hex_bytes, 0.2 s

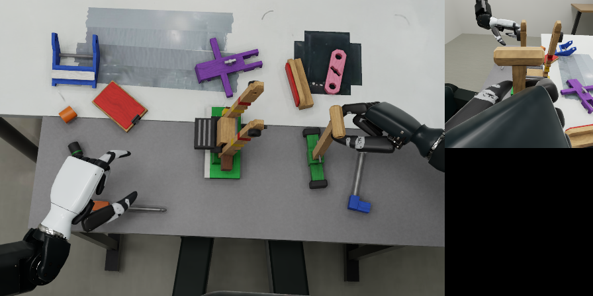R 190 927 286, -96 27 -8, -9 0 100, 15, tips -12 77 195, -5 112 194, -15 81 136, -37 91 130, -58 103 126. L -174 1017 232, 90 33 30, -15 -43 89, 67, tips 13 38 181, 25 153 188, 33 95 136, 54 101 128, 77 112 122. Camera 1140, 0 96 26, 100 0 0

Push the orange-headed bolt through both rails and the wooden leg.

7AD7FC813800800800FFF8008008008008008008008008008008008008008008008008008008008008003CE800800800800800800800800800800800800800800800
